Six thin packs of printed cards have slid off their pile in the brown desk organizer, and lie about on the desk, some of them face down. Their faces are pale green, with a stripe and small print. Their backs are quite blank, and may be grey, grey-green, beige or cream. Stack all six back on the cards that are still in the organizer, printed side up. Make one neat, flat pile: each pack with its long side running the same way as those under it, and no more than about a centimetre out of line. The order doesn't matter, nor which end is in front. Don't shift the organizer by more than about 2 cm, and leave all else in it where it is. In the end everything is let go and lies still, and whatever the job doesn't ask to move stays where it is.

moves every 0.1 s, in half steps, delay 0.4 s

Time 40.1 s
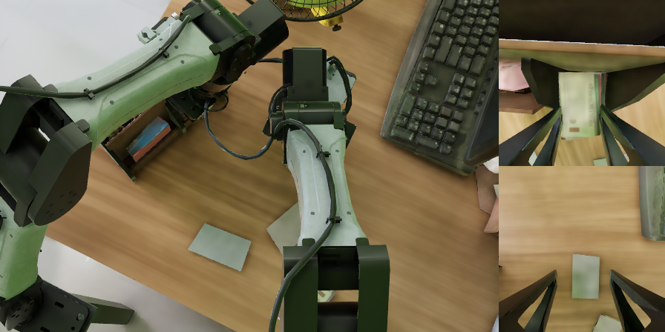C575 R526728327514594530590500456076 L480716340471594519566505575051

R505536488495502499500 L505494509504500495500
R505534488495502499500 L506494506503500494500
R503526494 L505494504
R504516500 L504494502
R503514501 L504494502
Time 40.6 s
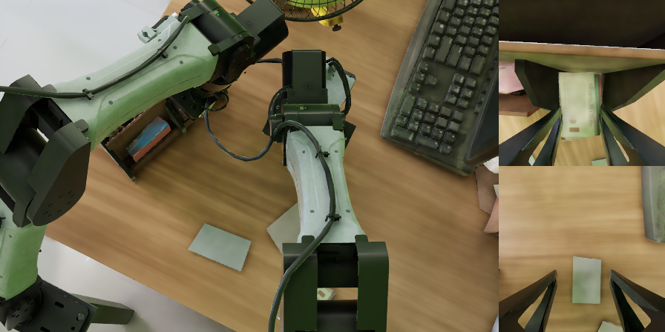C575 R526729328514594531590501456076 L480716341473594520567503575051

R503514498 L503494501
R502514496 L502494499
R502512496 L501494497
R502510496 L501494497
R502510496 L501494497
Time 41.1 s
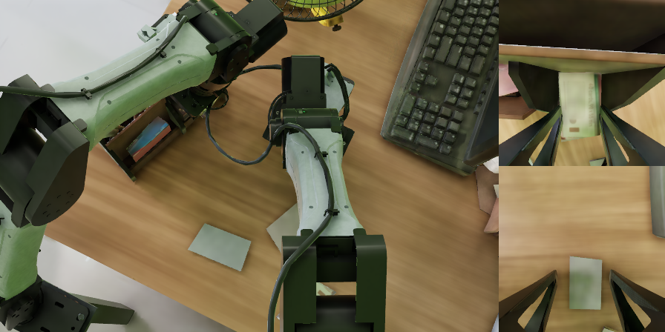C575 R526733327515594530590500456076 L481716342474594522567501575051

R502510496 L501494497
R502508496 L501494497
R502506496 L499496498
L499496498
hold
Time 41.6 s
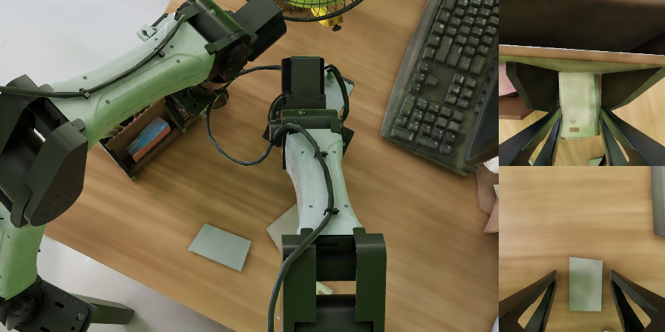C575 R526733327515594530590500456076 L481716342475594522567501575051

hold
hold
hold
hold
hold
hold
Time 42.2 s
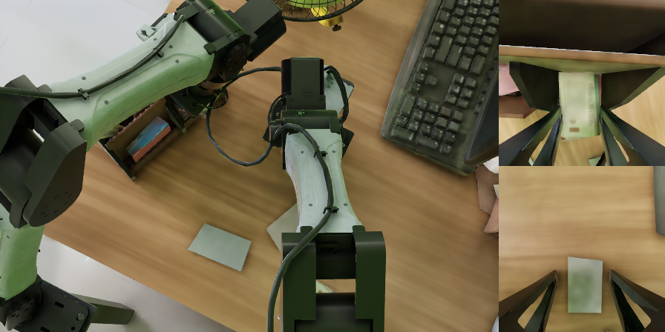C575 R526734327515594529590499455076 L481716342475594521567501575051

hold
hold
hold
hold
hold
R503504498498502501500
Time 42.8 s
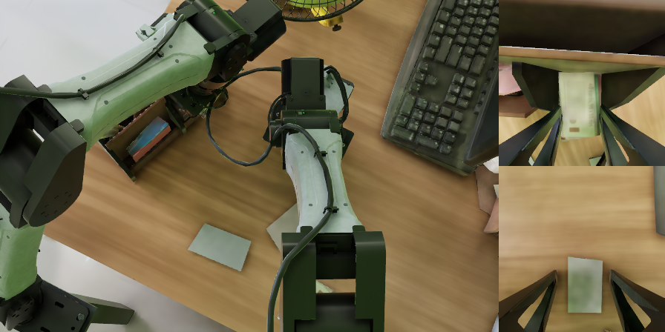C575 R526734327515594529590499455076 L481716342475594521567501575051

R505506497498504501500
R503506498
R502506499
R502506499
R502506499
R502506499
R502506499
R502506499
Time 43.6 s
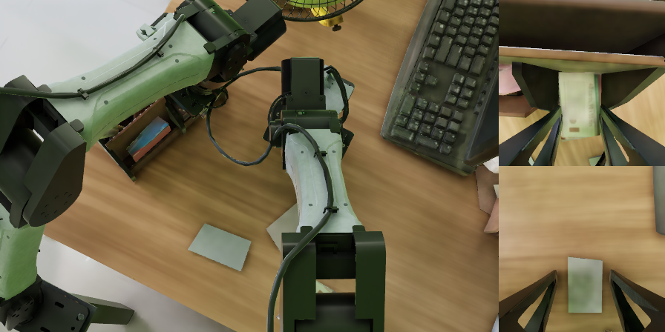C575 R526734327515594529589500455076 L481715342475594521567501575051

R502506499
R502506499
R502506499
R502504499
R501506497
R500506496
R500504496
R501502497500500500466 L500502500501500502514
R502500499500500500466 L500502500501500502508
R501500497500500500481
R500500496
R499500494
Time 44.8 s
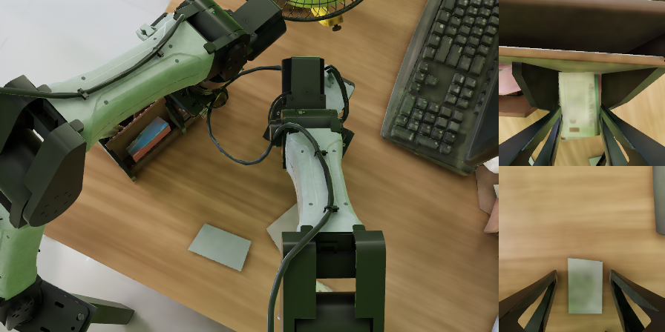C575 R527734327515594530589500454069 L481715342475594521567501575052

R499500494
R500486493497500499506
R499472494
R499438489503504505500
R496404489510508513500
R491378480529518530500 L502488496
R484352477548528544500 L506472494
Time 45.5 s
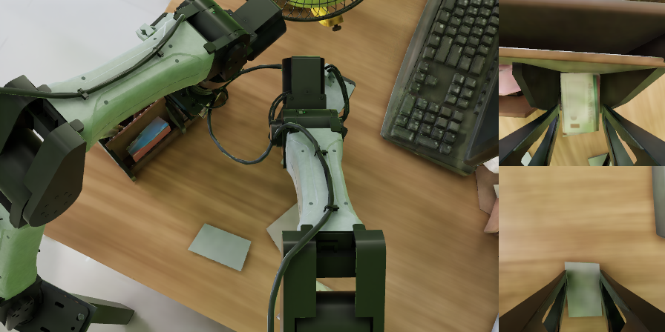C575 R527734328515594530589500454046 L481715342475594522567501575059

R477348476565532557500 L533458469
R471358489573532564500 L555450443
R466374497578528568500 L572454408492500482525
R463382500579524570500 L573464389485498462525
R462374501583518572500 L546474395481500439514
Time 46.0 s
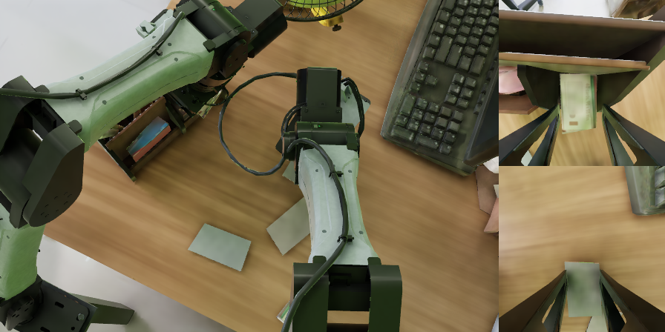C575 R528728320510595528584507446046 L481714343475594522567500575059

R462360501587514575500 L537464412483502418500
R462346499591506575500 L537460433488508403500
R461340492593498574500 L551460448491516395500
R457332481594484571500 L559466455497526394500
R454324468593474566500 L565466456502536395500
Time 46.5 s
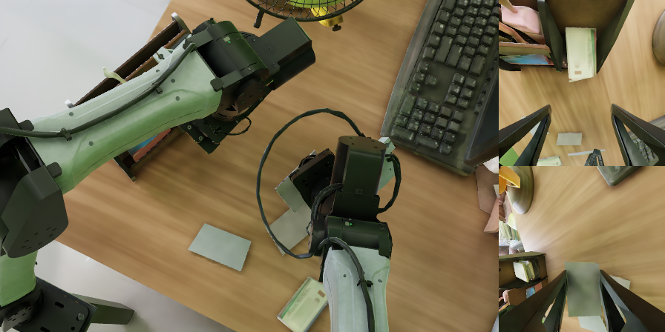C575 R526717308486580559554556437046 L492704327492598521568490573083

R456322463589464555500 L569456456511544395500
R455322457582458543500 L569442456520550394500
R457338460572456526500 L567432457527554395500
R457358460561458514500 L562424455535558397500
R462388469548468500500 L557418454542562400500
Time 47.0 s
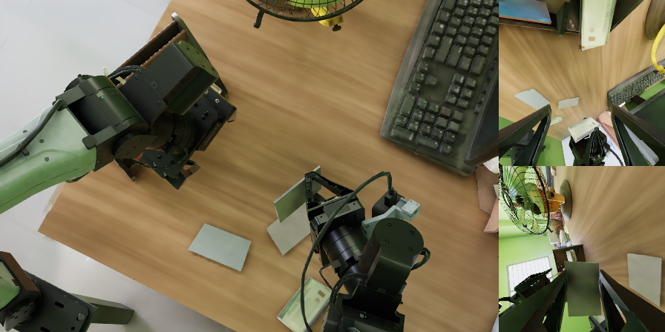C575 R523705300465540584512591461046 L491699314545588515558458570083

R467416475536476495500 L549410449550566402500
R473436481530482492500 L546404444558568407500
R479444484526486490500 L540402438564568410500
R483450487524490489500 L542408437567564420500
R484454488522492490500 L540418433565560428500
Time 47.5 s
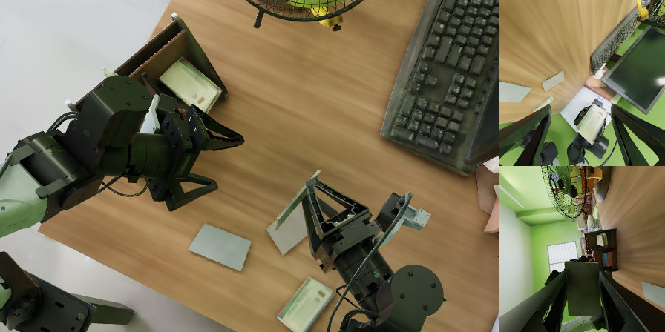C575 R521690295449510585495599486046 L495697306582556508544429555083

R488458491520494491500 L549426437559548441500
R492470493514496492500 L556436433550540451500
R495484496507498496500 L549450444537528465500
R497494499 L541456463528518472500
L524460482524510477500
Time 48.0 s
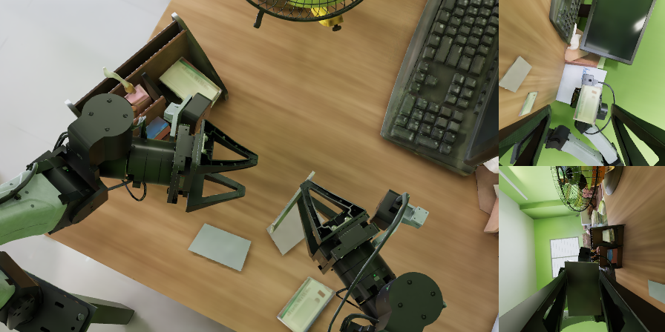C575 R519684294444504583496600493046 L503688299598515487518404521083

L515470489520508482500
R504502502 L507478492515506487500
L506480490514506488500
L505482488514506488500
L505482488512508489500
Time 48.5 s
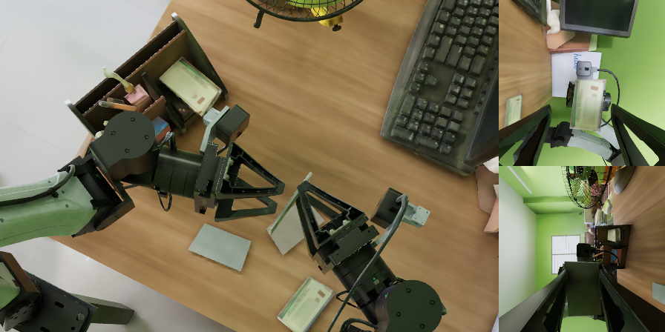C575 R518681293443501582499600498046 L511684291597505476507401507083

L505482488512508489500
L505482488512508489500
L503484489512506489500
L503486489508506491500
L506490487506504494500
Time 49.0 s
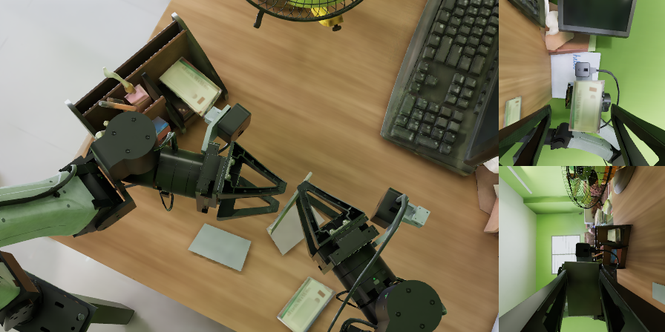C575 R518681293443501582499600498046 L512683291597505476507400506083

L512494484
L514498488
L515500494
L510502501
L505504504
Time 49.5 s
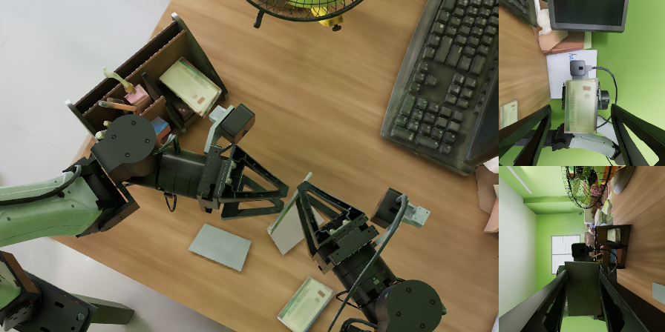C575 R518681293443501582499600498046 L513681290597502474502400501083

L501502506
L502502508
L501502506
L501502506
L501502506
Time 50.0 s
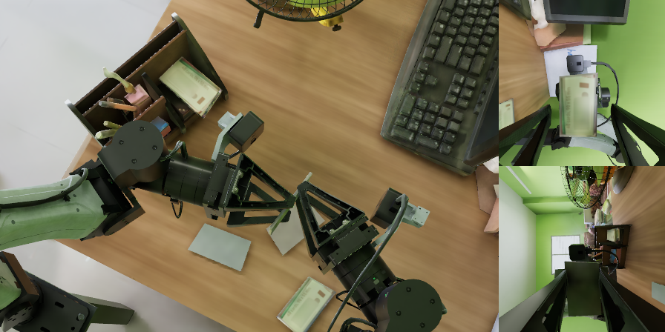C575 R518682293443501582499600498046 L515681287596501471501400500083

L500502504
hold
hold
hold
hold
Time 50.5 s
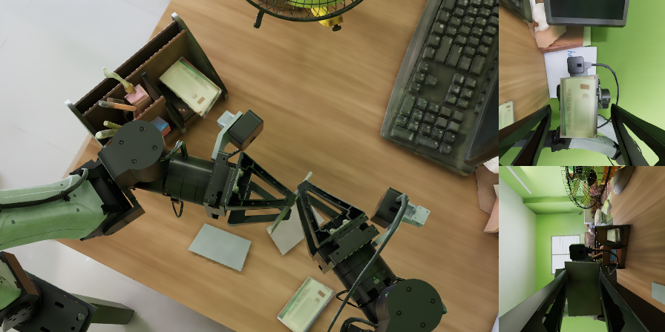C575 R518681293443501582499600498046 L515681288596501473501400500083

L500506500498500501460
L500508500498500501460
L500506500498500501477
L499504498499500498495
L499504498499502498495
L499504498500500500495
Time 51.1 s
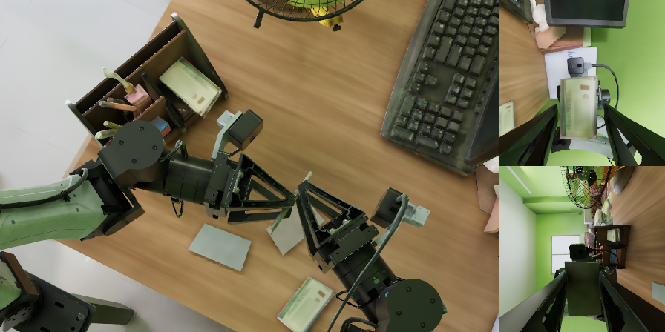C575 R518681293443501582499600498046 L515681288596501473501400500065

R499502498500500500531 L499504498500500500505
R499502498500500500531
R513502486498500501518 L484504504497500502500
R527502475 L470504508496498505500
R539518464489508504500 L456510520484488516500
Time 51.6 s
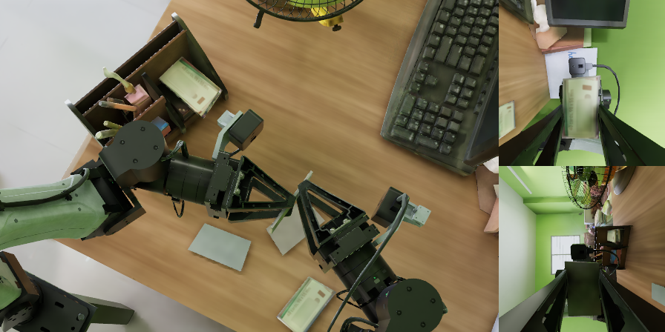C575 R518681293443501582499600498052 L515681288596501474502400500048

R541534456480514505500 L448510530474478527500
R521556468463520503500 L455516537462468542500
R504576484448524502500 L463534544454460556500
R491596500432526493500 L471554551448454571500
R494604513420530481500 L473560557448448578500
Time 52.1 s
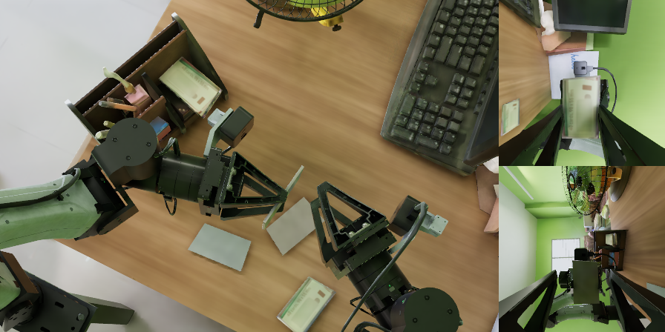C575 R524681291448502585499600497076 L512682291597504477505400503048

R498608513414526462500 L466564557450446586500
R506612506411524449500 L456570553452444590500
R512614498410516439500 L449572548460446595500
R516612488412510431500 L446580542463448600500
R519600485418500425500 L438584537467450604500
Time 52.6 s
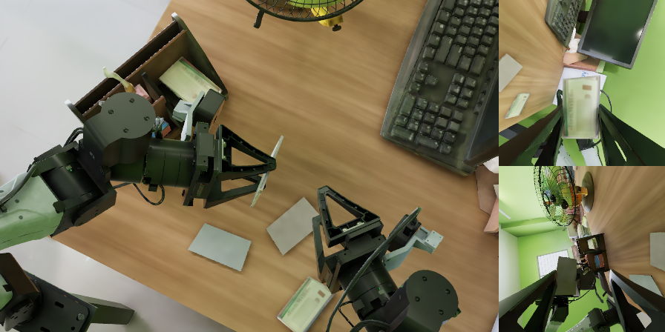C575 R525689290459525587500596472076 L508681298597525495526407525048

R521590481424494419500 L431578537473452605500
R523582480431486420500 L425570534481456608500
R526578476436482419500 L419562532486460609500
R527574475444480426500 L410558533492466611500
R528572477450480432500 L400552534497470612500
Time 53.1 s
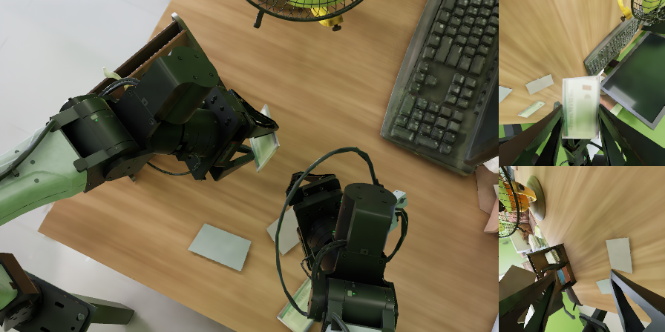C575 R521705296479574564527567431076 L507687312572568514553434554048

R528570480462484446500 L388546541500476606500
R527570482472486456500 L381540545502482600500
R523554484483492470500 L378528544501488578500
R519542489491496480500 L381520542497492559500
R514528488495498487500 L393508534496494541500
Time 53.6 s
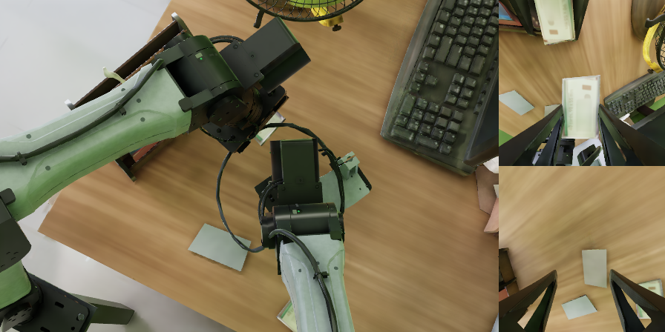C575 R521722296512595529560516421076 L505698325516597521566474570048

R510520485494498490500 L414502526496498530500
R507516484495500491500 L439504507495502524500
R507516484493500492500 L453504495493504520500
R508516482493500492500 L461506488492504518500
R507516480492500493500 L464504489494502517500
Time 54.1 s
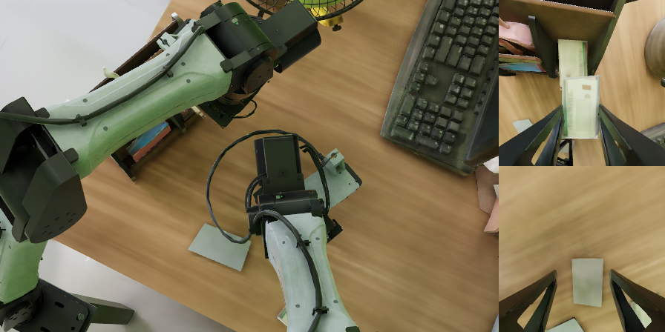C575 R523730296523595523564503424076 L492704336483596524565493576048

R509516479492500493500 L465504488494502517500
R507516480492500493500 L465502488494502517500
R505518481492500493500 L467502487493502516500
R504516486495500496500 L472502488494500513500
R502512492 L479502491494500510500
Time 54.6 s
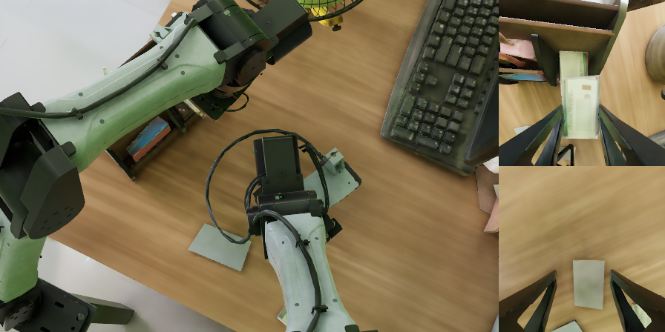C575 R523730296523594523565503424076 L489705337481595524566494575048

R502510496 L486500496496500505500
R503506501 L488508507
R503504501 L488516516
L486526524
L492532530
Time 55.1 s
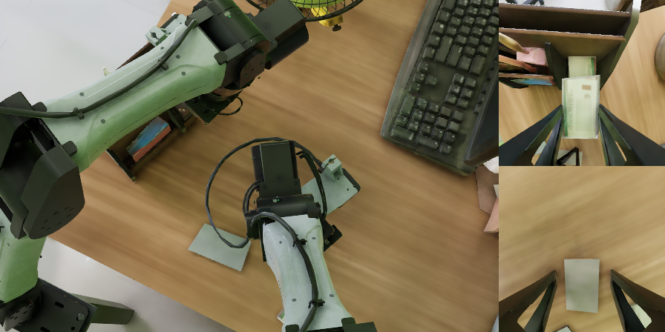C575 R524733294526595520565499424076 L486705336475594522567500574048

L497534532504500495500
L503536530506500494500
L508534526506502494500
L508532523506502494500
L511524519505502493500
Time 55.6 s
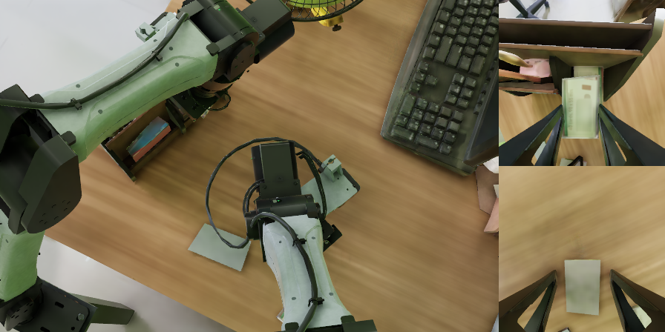C575 R524734294526594521565499424076 L481708338472594519566504575048

L511518519505500493500
L513512515503500494500
L514510513504500495500
L515508510
L515508510504500495500
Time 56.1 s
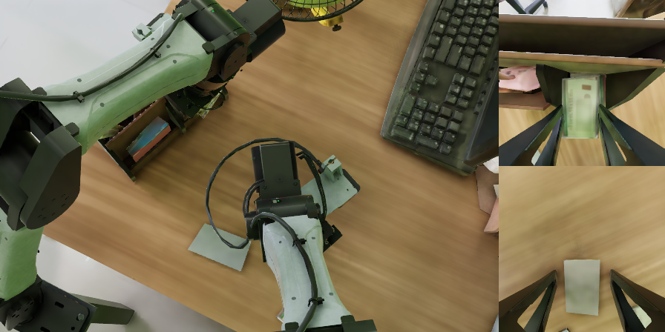C575 R524734294526594521565499424076 L479713340472594520567504574048

L515506510504500495500
L515506510503500494500
L511506507
L510502506
L505500501
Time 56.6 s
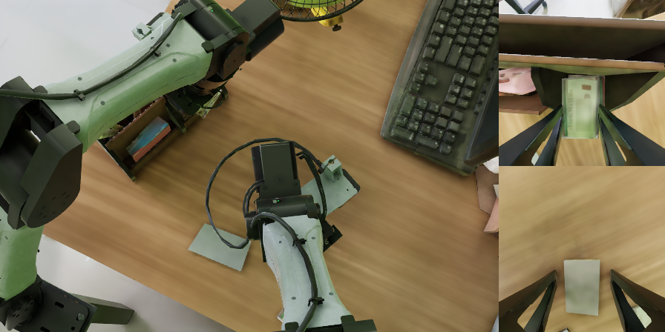C575 R524734294526594521565499424076 L479714341472594520567504575048

hold
hold
hold
hold
R500500500500500500465 L501502497498500501514
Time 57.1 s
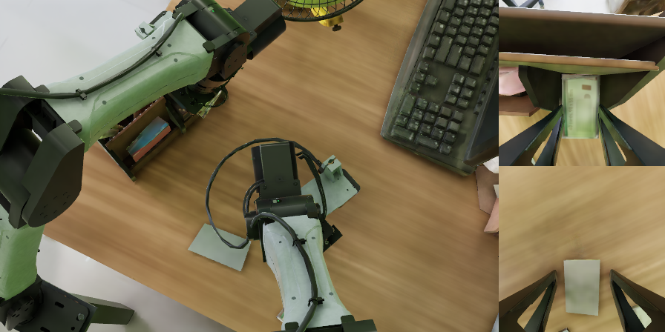C575 R524734294526594521565499424076 L480714342474594522567501575048

R500500500500500500465 L501502497498500501508
R500500500500500500481
R500500500500500500494
R500500500500500500494 L504484495
R500500500500500500494 L508468493
R500486500500500500504 L532452470
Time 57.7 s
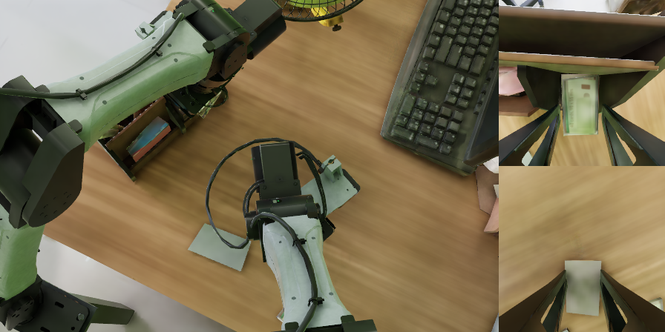C575 R524734294526594521565499424048 L480715342474594522567501575057

R500470500 L554446446
R498434501508504509500 L572448413495500480528
R496398505518510520500 L575452393491498459528
R490376510538518538500 L549454401487496434516
R485374511551524556500 L540438422492496413500
